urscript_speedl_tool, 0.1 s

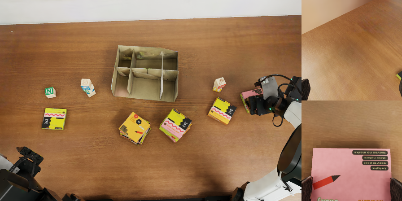R 403 871 349, -15 84 53, 97 1 25, 77. L -399 724 89, -71 50 49, 57 0 82, 100. Camera 899, 1 93 37, 100 -1 0

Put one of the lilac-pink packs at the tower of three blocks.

speedl(in_tool([0.150, 0.004, -0.167, -0.04, 0.12, -0.18]), a=5) # right
rq_move(81) # right
speedl(in_tool([0.000, 0.000, 0.000, 0.00, 0.00, 0.00]), a=5) # left
rq_move(0) # left
